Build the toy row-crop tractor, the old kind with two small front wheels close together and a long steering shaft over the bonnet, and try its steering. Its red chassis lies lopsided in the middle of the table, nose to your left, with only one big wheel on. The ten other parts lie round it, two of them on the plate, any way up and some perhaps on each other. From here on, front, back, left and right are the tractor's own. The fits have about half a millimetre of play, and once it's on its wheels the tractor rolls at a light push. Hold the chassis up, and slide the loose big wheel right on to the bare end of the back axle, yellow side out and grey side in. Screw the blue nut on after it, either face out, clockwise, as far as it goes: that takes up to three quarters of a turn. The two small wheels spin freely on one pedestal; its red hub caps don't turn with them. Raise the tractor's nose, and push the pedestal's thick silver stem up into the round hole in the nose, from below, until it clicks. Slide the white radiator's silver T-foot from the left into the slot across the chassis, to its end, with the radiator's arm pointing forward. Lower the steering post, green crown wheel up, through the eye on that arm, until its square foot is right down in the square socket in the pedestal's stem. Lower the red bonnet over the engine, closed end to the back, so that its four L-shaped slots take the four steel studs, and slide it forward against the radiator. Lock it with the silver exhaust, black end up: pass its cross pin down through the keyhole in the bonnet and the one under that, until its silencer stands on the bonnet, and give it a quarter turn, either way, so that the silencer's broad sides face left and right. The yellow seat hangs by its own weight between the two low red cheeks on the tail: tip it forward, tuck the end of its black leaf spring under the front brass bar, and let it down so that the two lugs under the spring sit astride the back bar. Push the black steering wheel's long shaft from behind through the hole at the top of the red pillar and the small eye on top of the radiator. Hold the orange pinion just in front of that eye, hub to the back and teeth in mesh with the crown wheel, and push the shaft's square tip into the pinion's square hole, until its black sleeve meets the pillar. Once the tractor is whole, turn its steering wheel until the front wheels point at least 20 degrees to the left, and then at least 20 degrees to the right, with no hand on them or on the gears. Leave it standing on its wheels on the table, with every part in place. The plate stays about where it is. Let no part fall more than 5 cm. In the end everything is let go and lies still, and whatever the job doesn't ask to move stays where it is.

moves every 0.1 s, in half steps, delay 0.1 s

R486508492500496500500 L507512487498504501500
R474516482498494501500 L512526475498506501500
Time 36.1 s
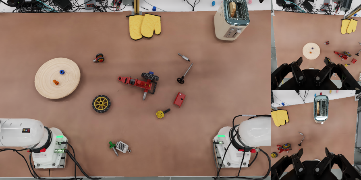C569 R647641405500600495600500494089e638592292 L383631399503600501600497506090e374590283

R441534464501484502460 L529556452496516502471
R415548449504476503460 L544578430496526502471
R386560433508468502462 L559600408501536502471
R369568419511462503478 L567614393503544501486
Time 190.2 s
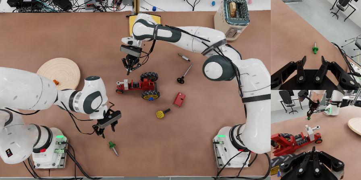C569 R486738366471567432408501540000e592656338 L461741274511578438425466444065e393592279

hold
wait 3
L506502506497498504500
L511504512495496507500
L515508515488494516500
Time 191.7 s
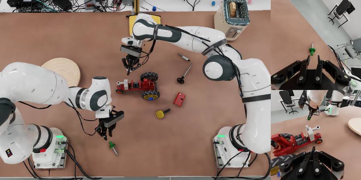C569 R487738366471567432408501539000e592655338 L460744269503570429435447445034e401595285

L518562470
L516554480
L517548489502502499500
L516540496
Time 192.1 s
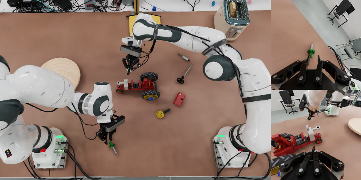C569 R487738366471567432408501539000e592655338 L460749264502570428436446446034e406597286

L515536499
L515532499
L515530499
L513530500
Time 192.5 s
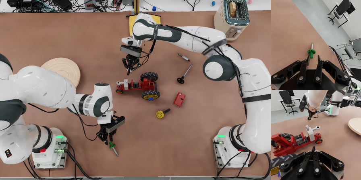C569 R487738366471567432408501539000e592655338 L460750264502570429436446445034e407598287

L513530500
L511528499
L505524497
L502516499
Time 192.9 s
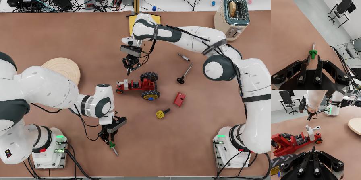C569 R487738366471567432408501539000e592655338 L462752264502571429435447445034e409599288

L498506501
hold
L499492503
L497490504
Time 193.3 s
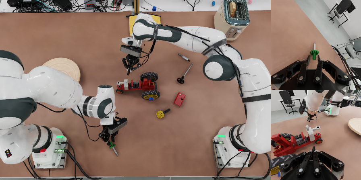C569 R487738366471567432408501539000e592655338 L462755263501570429435446446034e412601289

L497492504
L496492502
L497492499
L496492497
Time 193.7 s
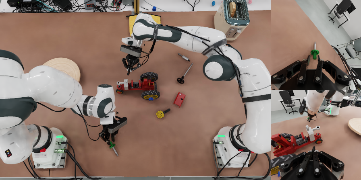C569 R487738366471567432408501539000e592655338 L462755264501570429435446446034e412601290

L496492497
L497492499
L496492500
L495494498
L494496497
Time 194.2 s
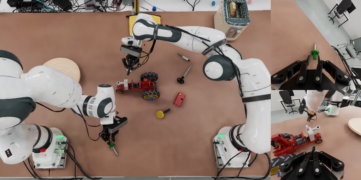C569 R487738366471567432408500539000e592655338 L463754264502570429435447446034e411601289

L495498498
L496498497
hold
hold
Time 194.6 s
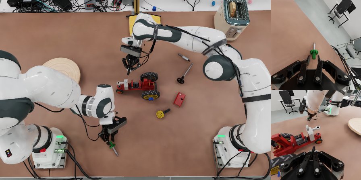C569 R487738366471567432408500539000e592655338 L462754264502571429435447446034e410600289

hold
hold
L502500499501498502466
L502500499501498502466
L503500501501498502467
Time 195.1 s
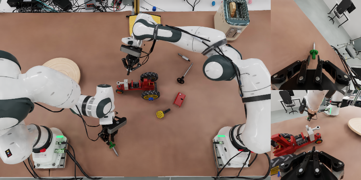C569 R487738366471567432408500539000e592655338 L462754264502570429435447446026e410600289

L503500501501498502482
L503500501500500500487
L502500499500500500487
L502500499500500500487
